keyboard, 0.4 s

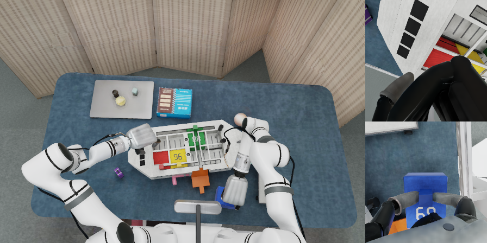R 226 1209 194, 15 99 -4, -20 -1 -98, 17, tips 3 100 118, -8 118 144, -14 80 85, -30 80 74, -46 82 67. L -125 1132 371, 19 95 -26, 85 -2 53, 34, tips 9 94 125, 27 125 146, 22 86 74, 40 82 70, 57 84 61. Camera 1337, 1 92 40, 100 -1 0

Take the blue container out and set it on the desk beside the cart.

R> d42 f19 w1 q26 x17 L> z6
